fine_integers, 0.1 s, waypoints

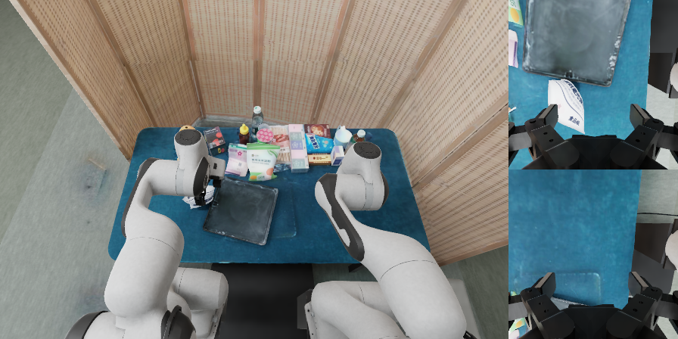R 327 -228 284, -3 -1 -100, -99 -11 3, 85. L 333 253 285, -2 1 -100, -100 -2 2, 85. Camera -88 47 1193, 51 3 -86, 7 -100 1
32696,-22823,28366,23156,-20737,-225,8491,33337,25272,28535,22354,-21979,-328,8498

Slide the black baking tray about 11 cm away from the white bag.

32976,-20006,25457,23874,-19882,-359,8491,35783,27545,25857,22969,-21199,-514,8498
